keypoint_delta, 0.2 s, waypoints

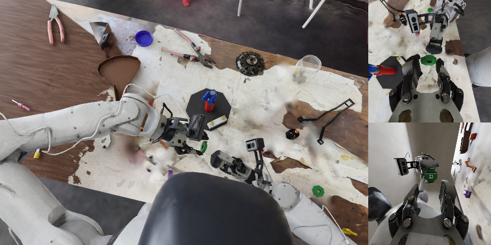R 105 711 130, -82 -27 50, -26 96 10, 53. L 53 695 159, 82 53 -23, -27 1 -96, 36. Camera 868, 0 95 32, 100 0 0

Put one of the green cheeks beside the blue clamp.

R500500500501496500499505501 L502500501512496534493496464
